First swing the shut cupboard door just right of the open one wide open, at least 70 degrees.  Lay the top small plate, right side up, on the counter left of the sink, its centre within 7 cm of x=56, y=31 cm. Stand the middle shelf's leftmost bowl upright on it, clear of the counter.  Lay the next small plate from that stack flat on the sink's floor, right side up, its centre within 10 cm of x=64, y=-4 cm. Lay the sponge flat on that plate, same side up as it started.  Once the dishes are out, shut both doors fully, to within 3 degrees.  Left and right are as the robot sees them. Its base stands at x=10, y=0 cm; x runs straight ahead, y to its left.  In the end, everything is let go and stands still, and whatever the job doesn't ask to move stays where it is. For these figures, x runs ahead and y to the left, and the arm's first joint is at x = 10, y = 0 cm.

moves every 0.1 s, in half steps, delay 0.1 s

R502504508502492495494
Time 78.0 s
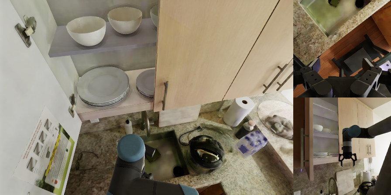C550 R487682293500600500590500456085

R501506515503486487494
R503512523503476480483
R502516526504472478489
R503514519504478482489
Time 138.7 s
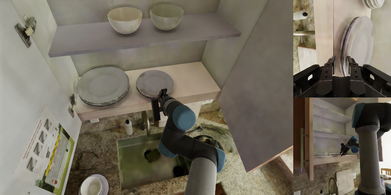C550 R516659380481559579486419557024

R501494493513500504500
R502490495527500509500
R501484497534502509500
R501486506534502509500
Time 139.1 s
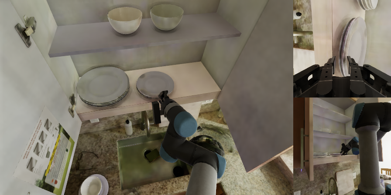C550 R516657379479549585488413547024

R497490515526500507500
R496498518513500503500
R497502515
R498502510
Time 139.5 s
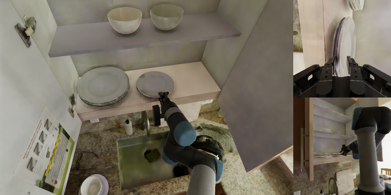C550 R515655382478535591492406534024

R498500505
R499498498500500500476
R501498493498500501476
R501496493497500499478
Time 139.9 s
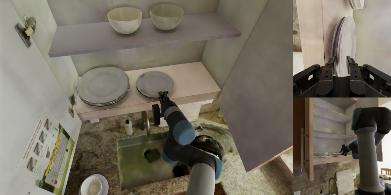C550 R515655382478536591492407535015

R500496496497500499493
R501494488
R503494480
R504494473
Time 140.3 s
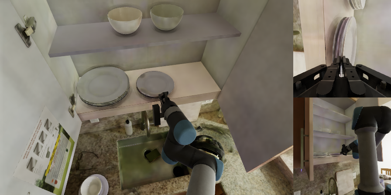C550 R516655381478537590492407536004

R505496475
R503502485503500501517
R502508495505500502517
R500508500503500501517
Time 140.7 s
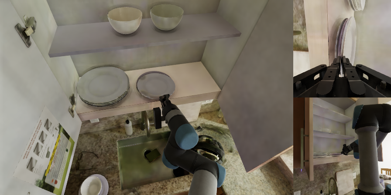C550 R517655377478536591492407535010

R500506500500500500506
R498502510
R495500521
R492500524
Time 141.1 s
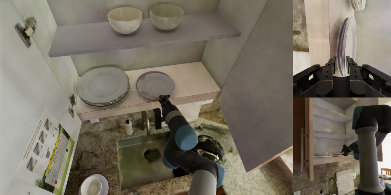C550 R517656378478536591492407535021

R493498522
R497498511502498499479
R498496501502498499479
R498498496500500500481
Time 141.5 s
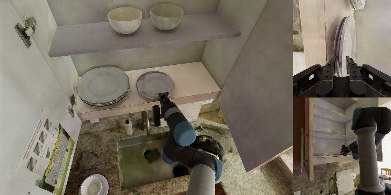C550 R516656381478535591492406534013

R499498498500500500495
R499482498503500501500
R500464496507500501500
R506438472508500503500
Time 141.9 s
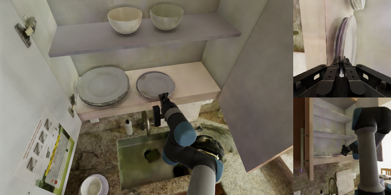C550 R516655381478535591492406534004

R513422451508500503496
R509438457
R503470480
R499496498
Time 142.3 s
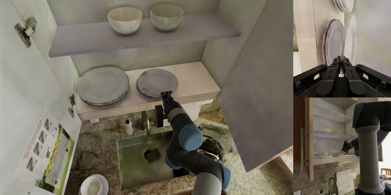C550 R517645375477531592493405531004

R499496498
R499496498
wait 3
R504496495
R514492484498502496496
R528484463494504492496
R540478441492506488496
R547474422488506486496
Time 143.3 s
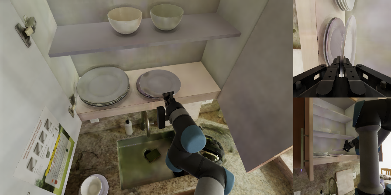C550 R520643370480534592491406533004

R546476406488508486496
R542478393486508485496
R533484384484508486496
R522492381484506486496
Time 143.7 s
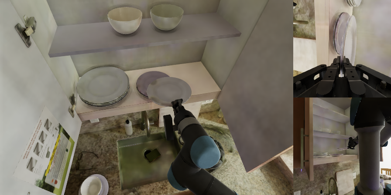C550 R528638353487543590485410541004

R509500383485504488496
R499510388486504489496
R491514399486502491496
R484520412487502493496
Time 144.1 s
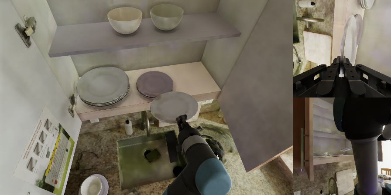C550 R530638332494552585479416550004

R482520430491502496496
R482518448494502496496
R489512470
R495506487
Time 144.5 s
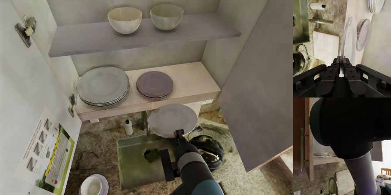C550 R527642320497557582477419554004

R499504498
R500502500
hold
hold
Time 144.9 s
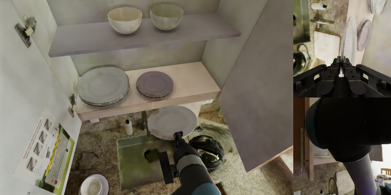C550 R526642319497557582477420555004

hold
R502508504498498501496
R507528514496492500496
R516558530491484500496
R518594545487474500496
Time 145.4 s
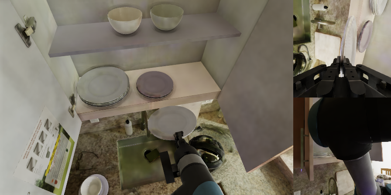C550 R527645320494558581475420555004

R517626554483466502496
R506656560483458502496
R494682562481452503496
R472704555482448505496
